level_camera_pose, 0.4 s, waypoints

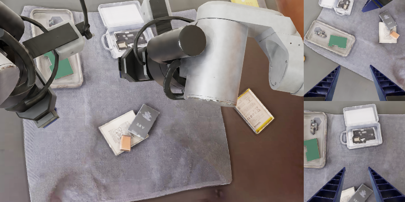R 199 649 346, -10 90 42, 97 0 25, 52. L 29 626 266, 40 87 30, 61 0 -80, 70. Camera 711, 30 87 38, 94 -33 0
R550662337490590542597500525052 L507657316540587530561500420070

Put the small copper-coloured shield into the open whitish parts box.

R548664321495590543599500511033
